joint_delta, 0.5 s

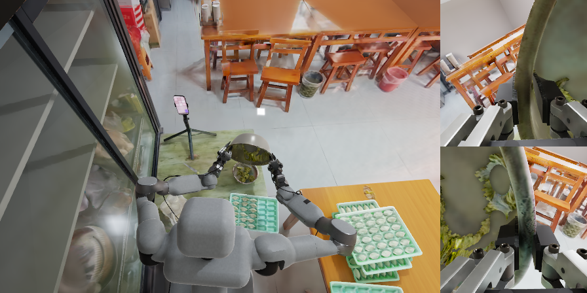R joints -10 18 -59 97 56 18 27, 630 -330 292, 97 14 -18, 19 -93 31, 13. L joints 3 -66 66 -84 -43 -6 -47, 677 -67 319, 93 -38 1, -35 -85 -40, 15. Camera -116 -40 1495, 54 3 -84, 7 -100 1

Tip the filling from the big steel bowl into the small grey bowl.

R587451554553717267409487 L400506423461314744657485
